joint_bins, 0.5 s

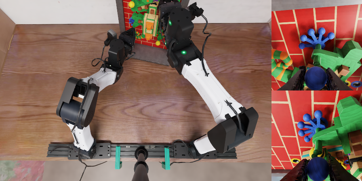R joints 25 95 87 8 19 87, 505 -82 422, 100 9 -1, 0 -7 -100, 24. L joints -23 112 64 41 0 -86, 533 41 211, 93 -36 -10, 6 -11 99, 23. Camera 0 21 873, 34 1 -94, 0 -100 -1

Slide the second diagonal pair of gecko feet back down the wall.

124 137 134 126 134 127 33 129 131 138 125 127 128 34
